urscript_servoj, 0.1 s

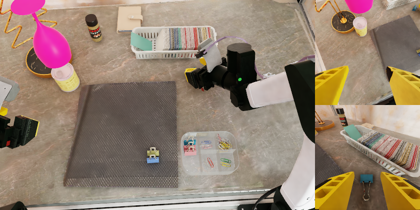R joints 12 111 44 36 -22 -13, 436 -148 47, 70 53 -49, 61 -79 1, 54. L joints 18 55 48 -54 22 34, 235 304 166, 52 -25 -82, -42 -91 1, 80. Camera -21 -11 703, 45 -1 -89, -5 -100 -1
servoj([0.2094, 1.9450, 0.7670, 0.6266, -0.3798, -0.2276]) # right
rq_move(107) # right
servoj([0.3189, 0.9648, 0.8338, -0.9510, 0.3788, 0.5960]) # left
rq_move(37) # left

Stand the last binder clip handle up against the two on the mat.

servoj([0.2123, 1.9684, 0.7628, 0.6485, -0.3783, -0.2223]) # right
rq_move(109) # right
rq_move(36) # left
